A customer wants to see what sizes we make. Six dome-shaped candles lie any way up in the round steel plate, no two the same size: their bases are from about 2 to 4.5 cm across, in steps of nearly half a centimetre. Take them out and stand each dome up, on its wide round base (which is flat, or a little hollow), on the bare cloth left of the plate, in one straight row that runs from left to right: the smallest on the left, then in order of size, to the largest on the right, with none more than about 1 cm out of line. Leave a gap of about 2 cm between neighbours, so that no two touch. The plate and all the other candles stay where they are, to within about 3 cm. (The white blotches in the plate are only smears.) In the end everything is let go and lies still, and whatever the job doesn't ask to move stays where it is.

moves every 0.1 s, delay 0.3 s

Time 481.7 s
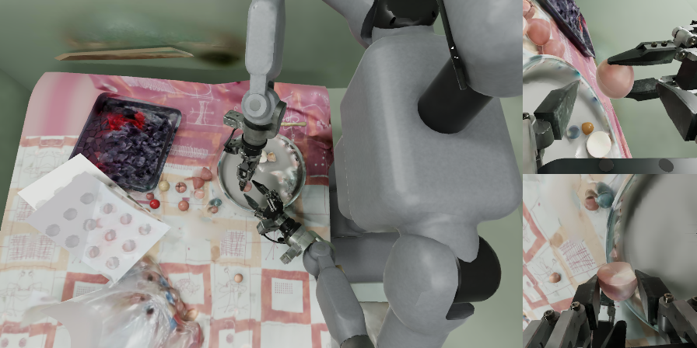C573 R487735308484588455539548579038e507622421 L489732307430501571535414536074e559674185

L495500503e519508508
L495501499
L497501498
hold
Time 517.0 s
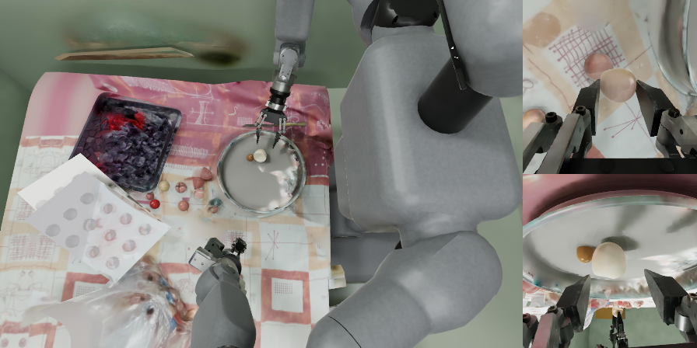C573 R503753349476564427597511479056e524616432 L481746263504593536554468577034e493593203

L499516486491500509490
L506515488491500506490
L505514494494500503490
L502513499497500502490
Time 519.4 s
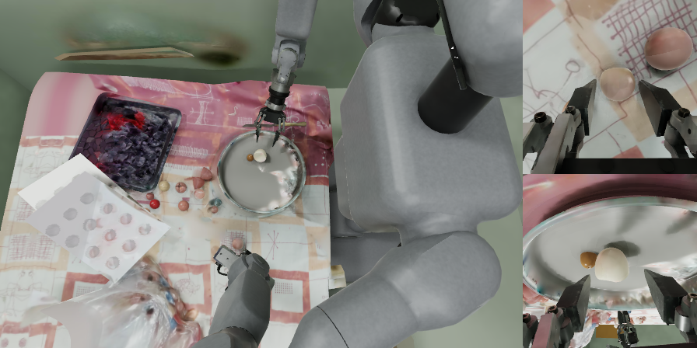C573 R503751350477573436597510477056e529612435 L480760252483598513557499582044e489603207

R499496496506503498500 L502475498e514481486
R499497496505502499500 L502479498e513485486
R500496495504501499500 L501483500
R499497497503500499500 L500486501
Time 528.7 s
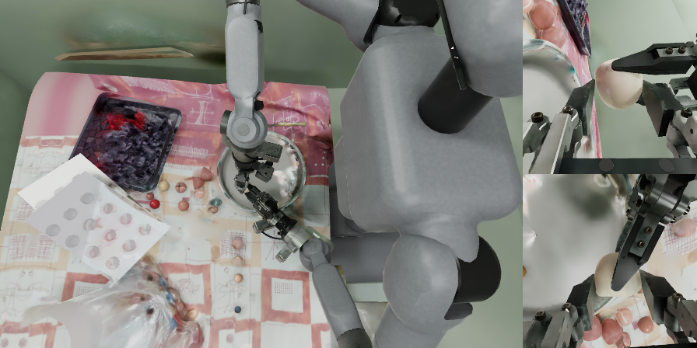C573 R486735308492597479479477405045e490614402 L486733309428500570519404519044e558677188

hold
hold
hold
hold
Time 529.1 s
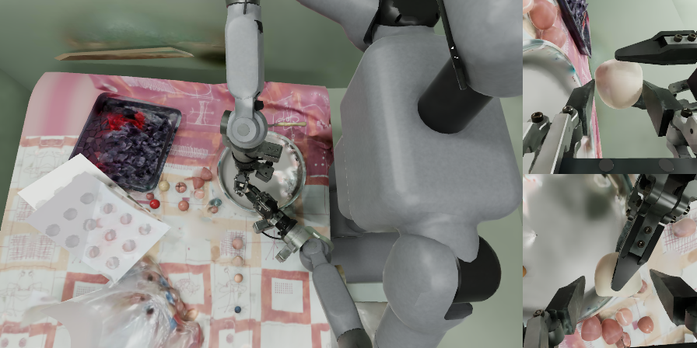C573 R486735308492597479479477405067e491613403 L486733309428500570519404519044e558677188

R501486506
R503472511
R501467511
R500480519 L506501493500499492490e518494492
R499492528 L511502486499497485490e525485483
R501500535 L509500486500496482490
R501502534 L503498493501496482490
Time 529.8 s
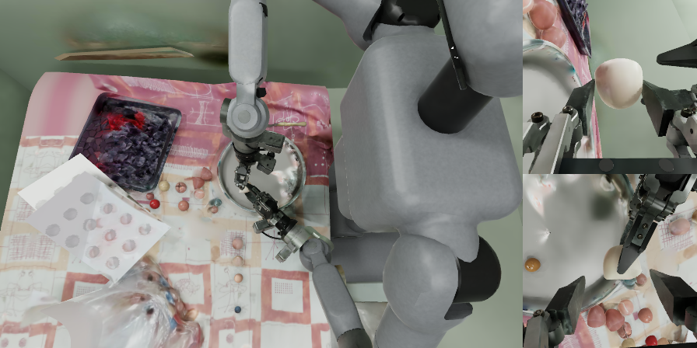C573 R488726312492597479479477405067e495608409 L486733308428502570516403519044e558676187

R501504535 L498498495500497483490
R501504535 L497499495500497483490
R501504535 L494500492500497483490e507489491
R501504534 L494501491500497483490e507490492
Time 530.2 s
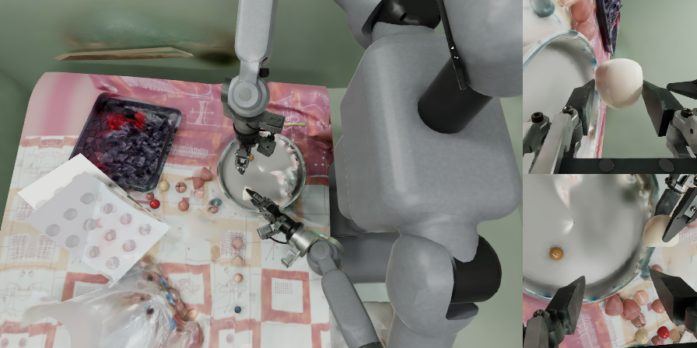C573 R488726324492597478479477405067e505606419 L489736303428522566489403521044e564670181

R501504534 L493503488499496483490
R501504534 L493503488499497483490
R501504534 L491502487500497483490
R500504535 L489503485499497484490
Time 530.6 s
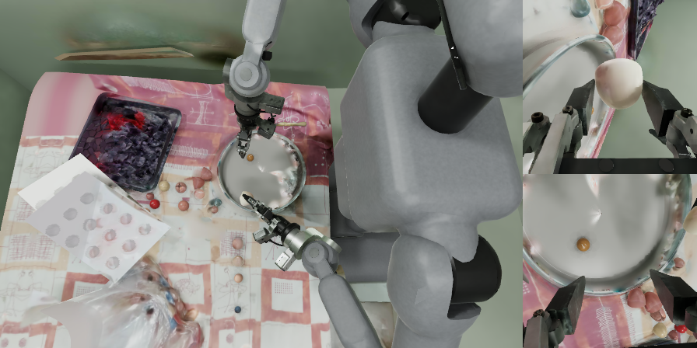C573 R488727338492597478480477405067e518605428 L488739299433542562463410521044e565666178

R500504535 L489504485499497484490
R499504535 L489505485499497483490
R499504535 L489506485499497483490e497499500
R499504535 L488505485499497484490e499504502
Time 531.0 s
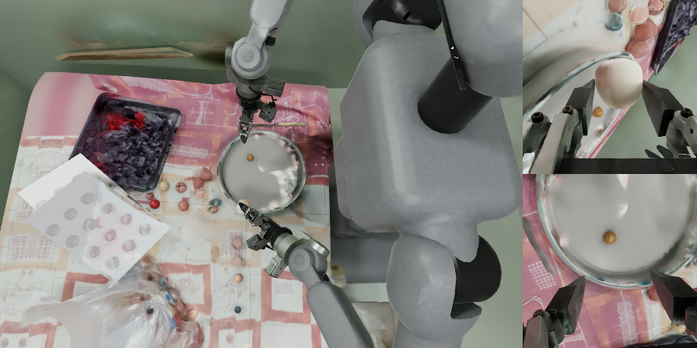C573 R489729351492597478480477405067e532607436 L486743294444559558439423520044e563662175

R500504534 L489506485499496484490
R500504534 L491507486499496483490
R500504534 L490507488499496483490
R499504534 L489507488499496484490e497520514
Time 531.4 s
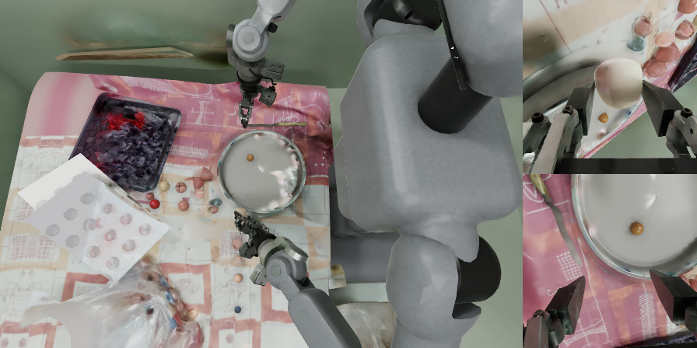C573 R489731365492597479480477405067e546609440 L484746287460573555420443518044e560661175

R499503521 L491504492499497491490e507521514
R498501508 L493505494499497490490
L499509495499497484490
L492511495499496483490e489524523
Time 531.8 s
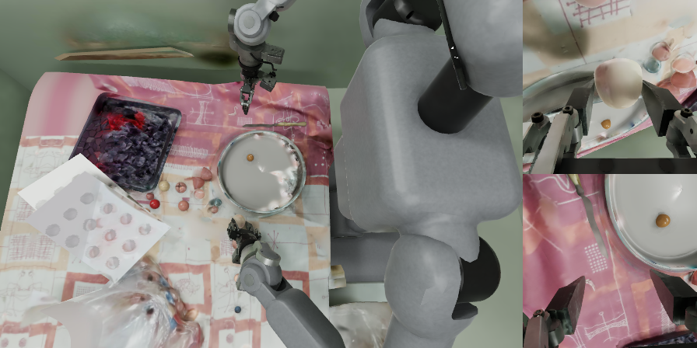C573 R490732377492597479479477405067e557612442 L481749283476582553408464515044e557666178

L492515494499496484490e491529528
L494511497500496490490
L496511497499497495490
L498510501499499496490e503516517
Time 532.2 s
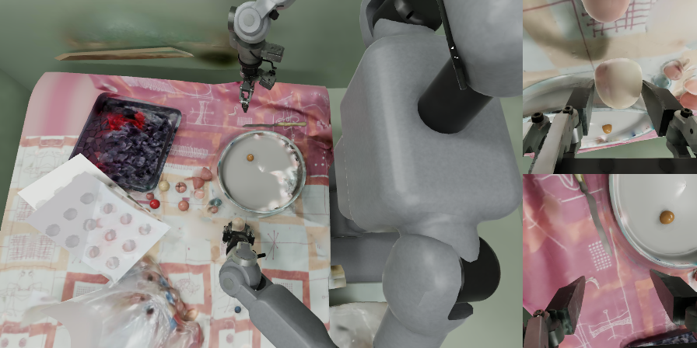C573 R489732378492597479479477405067e558612442 L481753282493586551402485512044e554673185

L500510503500499496490e506519521
L500508503501498497490
L500507499500499498490
L500506501500500498490e505513516
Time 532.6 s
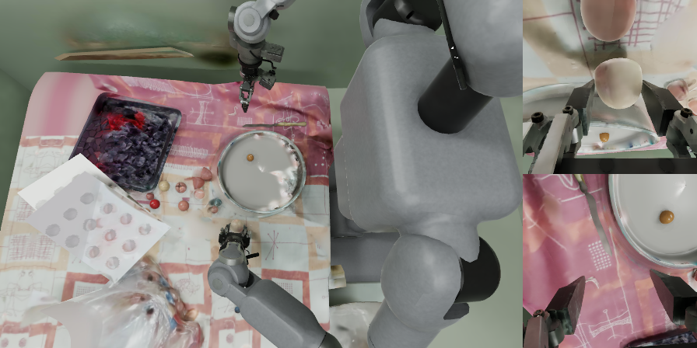C573 R489732378492597479479477405067e558612442 L480757281499587550401494510044e553679192

L500506502500500497490e506515519
L500506503501499497490
L499505499
L499503500
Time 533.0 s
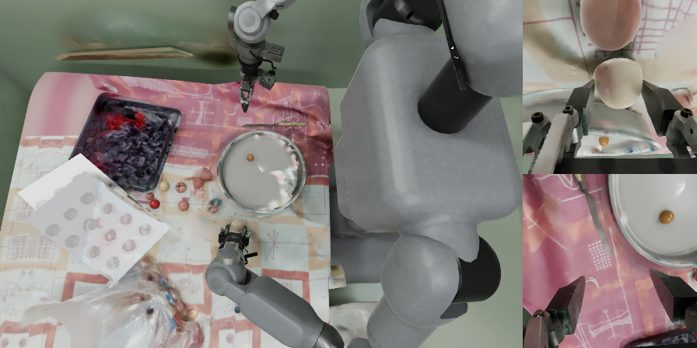C573 R489732378492597479479477405067e558612442 L481760282502587550400497509044e555684197

L500502500e502504506
L500502499e503504505
L501502499
L501502499
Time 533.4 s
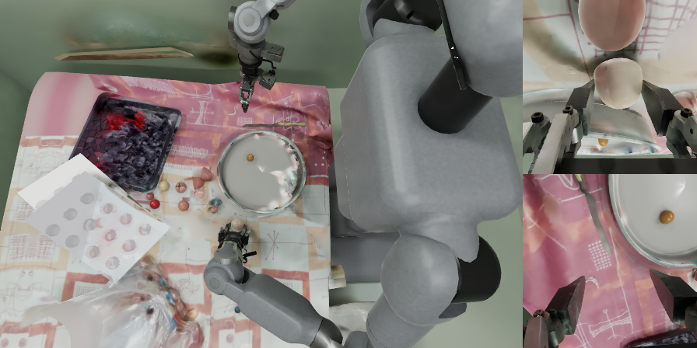C573 R489732378492597479479477405067e558612442 L480761282503586550400499509044e555686199

L501502499
L501502499
L501502499
L501502499
L500502499499499499514
L500502499499499499514
L500501499500500500512
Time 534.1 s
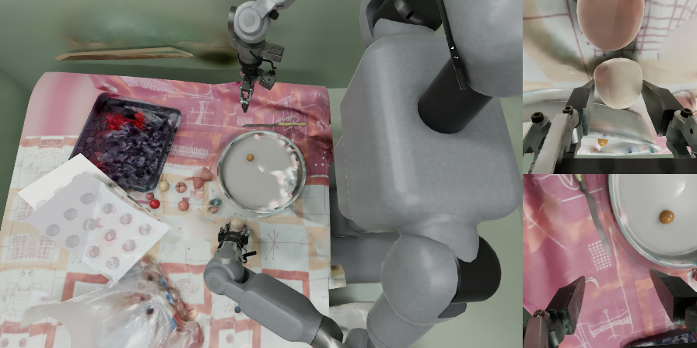C573 R489732378492597479479477405067e558612442 L480761282503586551400499509044e556687201

L500498502501501500505
L500498502
L500498501
L500498502
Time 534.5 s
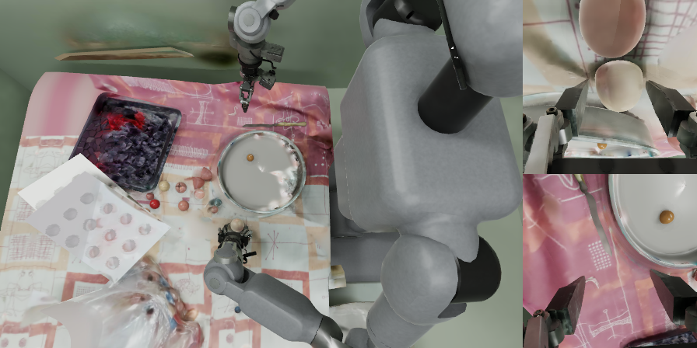C573 R489732378492597479479477405067e558612442 L480762282503587550400499508056e556687201

L500498502
L499477500499503501500
L499456499497506501500
L497459514497508503500
L500475529497508503500
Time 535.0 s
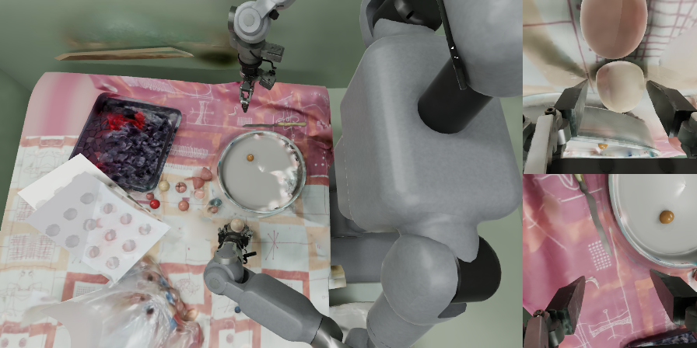C573 R489732378492597479479477405067e558612442 L481761281505587549400500509057e555687201

L507488538498508501500
L505492537499507501500
L504495535499505501500
L504496535498505501500e474498511
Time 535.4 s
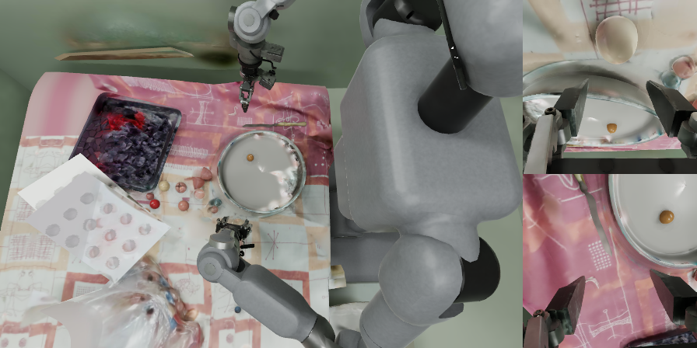C573 R489732378492597479479477405067e558612442 L481750287507590544402499518057e548685201

L505497535498505501500e472496510
L504498533498505501500
L505499534498504501500
L505499534499504500500
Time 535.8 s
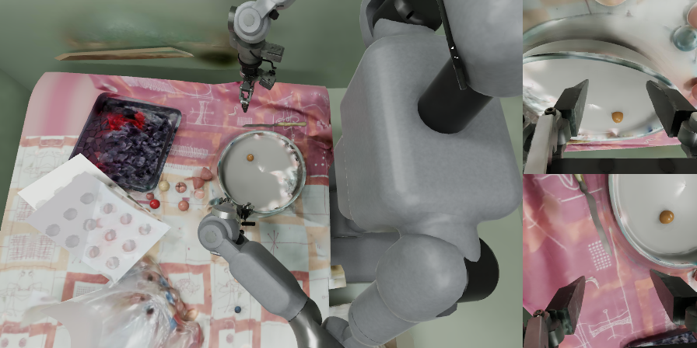C573 R489732378492597479479477405067e558612442 L483748301509591541403499525057e540687207

L506498534499505500500e475497518
L504499532498504501500e472494517
L503499533498505501500
L505500533498505501500
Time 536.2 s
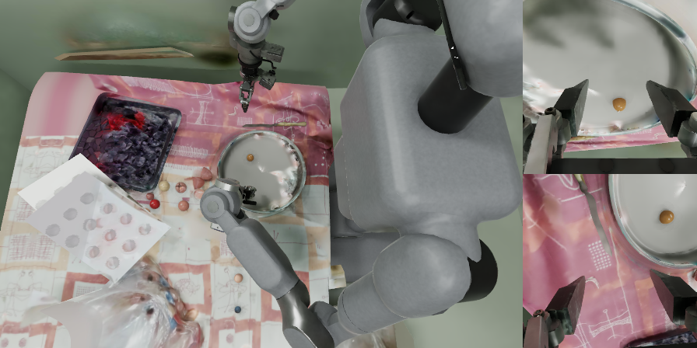C573 R489732378492597479479477405067e558612442 L485748315511592538405499531057e532688216

L503500519498503500500
L503500516498504500500e481491510
L501501518498504501500e478489511
L502499520498504501500
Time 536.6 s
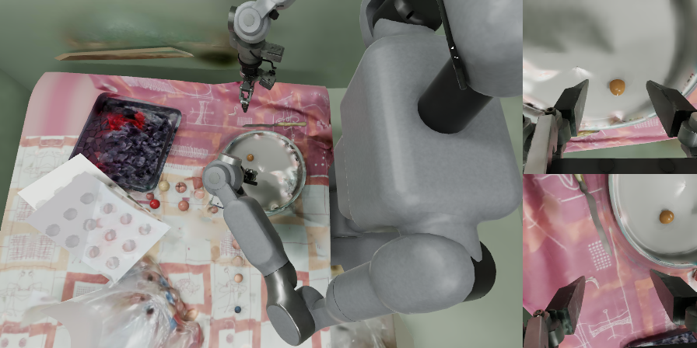C573 R489732378492597479479477405067e558612442 L487748327512593535407498536057e523686224

L502500512
L501503508499503500500
L501505507498504501500
L502505507498504501500e488493506
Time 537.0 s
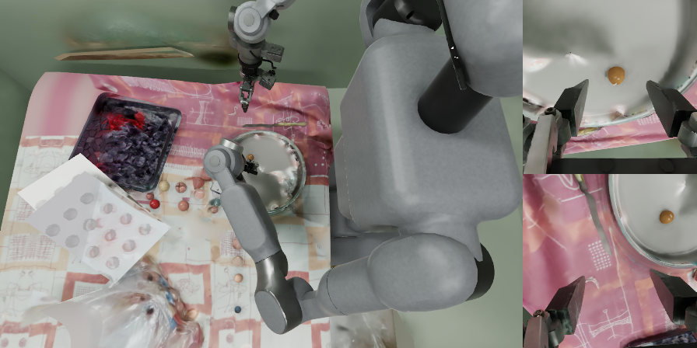C573 R489732378492597479479477405067e558612442 L487748334513594532409499540057e517684229

L502503506499503500500e489492504
L500503504499502501500
L501503505499502501500
L502503506499503500500
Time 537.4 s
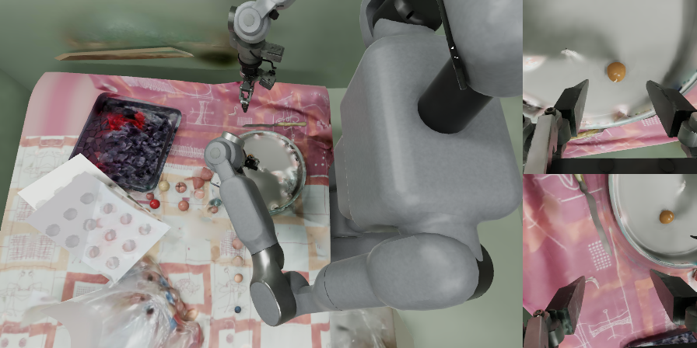C573 R489732378492597479479477405067e558612442 L488750336514595529410500544057e514683232

L501503506
L500501503
Le495496500
Le495496499
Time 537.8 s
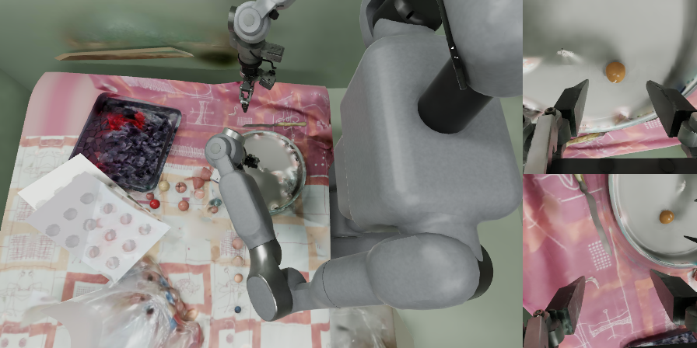C573 R489732378492597479479477405067e558612442 L488752338514595528412500547057e512682234

hold
hold
hold
hold
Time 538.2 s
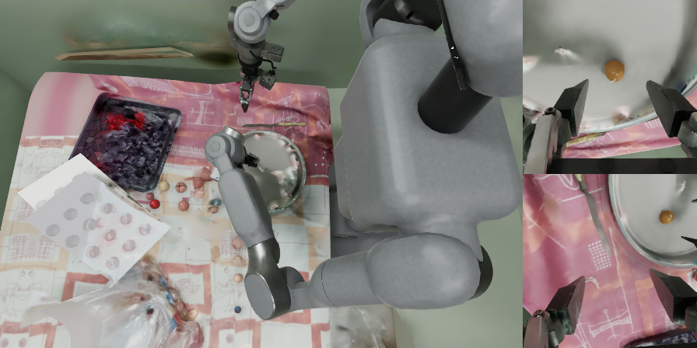C573 R489732378492597479479477405067e558612442 L488752339515595527412500547057e511681235

hold
hold
L503508503500501500481
L505514506500501500481
L507516506499501500486
